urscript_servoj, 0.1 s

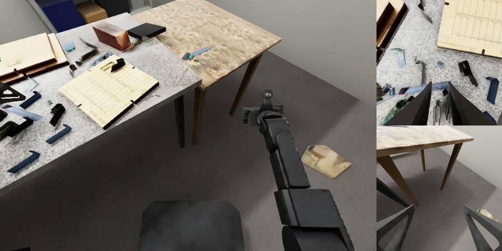R joints -6 9 1 -85 0 0 34, 610 -267 -50, 84 -8 -53, 1 -99 15, 100. L joints 33 -56 0 45 50 -62 -69, 555 588 85, 41 -21 -89, -45 -89 0, 32. Torso joints 40. Base. Camera 217 26 468, 51 0 -86, 1 -100 1
servoj([-0.1038, 0.1524, 0.0125, -1.4880, -0.0027, 0.0082, 0.5902]) # right
rq_move(1) # right
servoj([0.5706, -0.9705, -0.0073, 0.7892, 0.8653, -1.0833, -1.1964]) # left
rq_move(174) # left
set_torso([0.040])
set_base([0.000, 0.000, 0.0000])

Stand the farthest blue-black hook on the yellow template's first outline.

rq_move(2) # right
rq_move(173) # left
set_base([0.008, 0.006, 0.0000])
